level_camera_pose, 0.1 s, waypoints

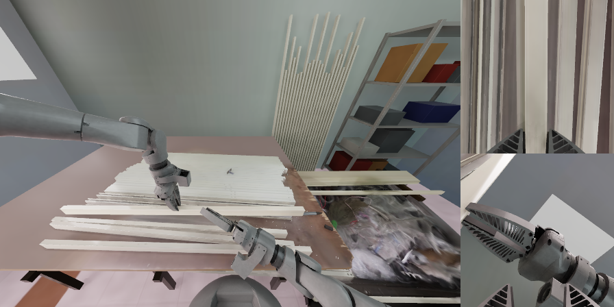R -84 426 277, -87 -18 46, -13 -81 -57, 43. L -244 520 364, 3 100 0, -3 0 -100, 18. Base. Camera 652, 0 54 84, 100 0 0
R479606319413482546487419443043 L439630341503600500497500400018 B500500500

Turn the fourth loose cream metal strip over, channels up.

R479606319412480544487422438044 L440627341499600501497500400000
